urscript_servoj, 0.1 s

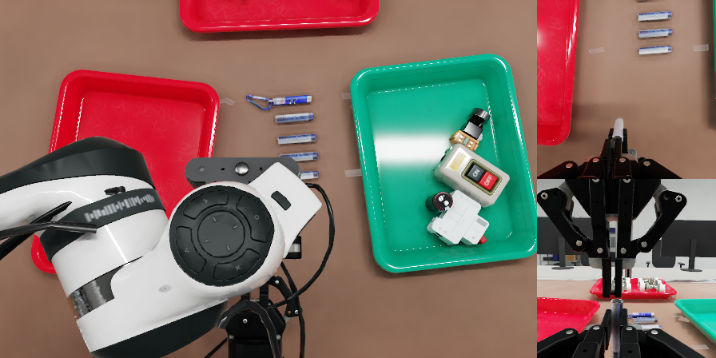R joints 56 52 33 -112 -110 71 153, 306 15 119, 100 -2 0, -2 -100 1, 13. L joints -32 19 -26 -115 9 131 -64, 312 19 158, -1 0 -100, -1 -100 0, 8. Camera 307 -18 865, 14 2 -99, -2 -100 -2
servoj([0.9754, 0.9083, 0.5745, -1.9551, -1.9197, 1.2415, 2.6654]) # right
rq_move(218) # right
servoj([-0.5649, 0.3346, -0.4571, -2.0135, 0.1595, 2.2929, -1.1111]) # left
rq_move(232) # left

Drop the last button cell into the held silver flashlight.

rq_move(254) # right
servoj([-0.5753, 0.3390, -0.4505, -2.0101, 0.1629, 2.3007, -1.1118]) # left
rq_move(248) # left
